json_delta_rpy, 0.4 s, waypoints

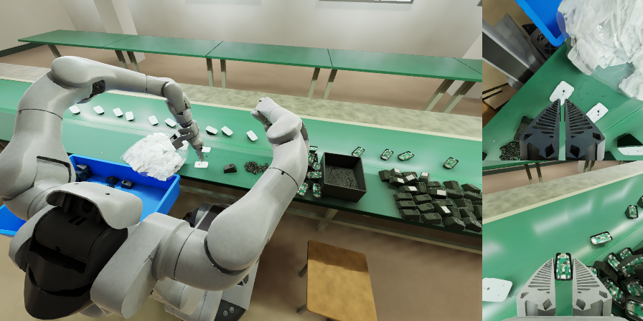R 791 -244 74, 53 -27 -80, -45 -89 1, 46. L 536 138 40, 12 -10 -99, 64 77 0, 10. Camera -82 -273 751, 67 21 -71, 30 -95 1

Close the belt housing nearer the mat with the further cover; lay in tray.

{"right": {"position": {"x": 0.4, "y": 0.8, "z": 5.8}, "rotation": {"roll": 0.4, "pitch": -0.2, "yaw": -0.3}, "grip": 0.34}, "left": {"position": {"x": -0.1, "y": 0.3, "z": -0.2}, "rotation": {"roll": 0.0, "pitch": -0.1, "yaw": 0.0}}}
